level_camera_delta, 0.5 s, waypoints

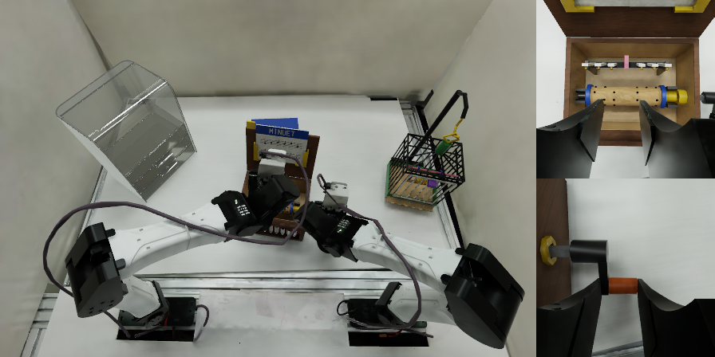R 166 810 309, 18 72 67, 98 -9 -17, 35. L -4 700 359, 13 58 80, 99 0 -16, 37. Camera 882, -1 87 50, 100 1 0

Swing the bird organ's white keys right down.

R483494502502499508465 L500500500500500500501
